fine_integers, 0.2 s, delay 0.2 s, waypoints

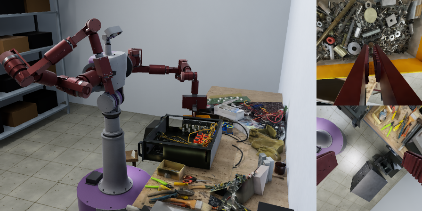R 262 -470 413, 26 -1 -97, 64 -75 18, 92. L 516 211 43, 1 -1 -100, -96 -29 0, 6. Camera 946 -1676 835, -32 88 -34, 94 34 0
26155,-47032,41272,28212,10745,3680,9200,51587,21092,4327,25215,-18721,138,567

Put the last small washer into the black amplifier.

26153,-47043,41249,28212,10745,3677,9200,51666,14819,10505,25258,-18708,-21,180
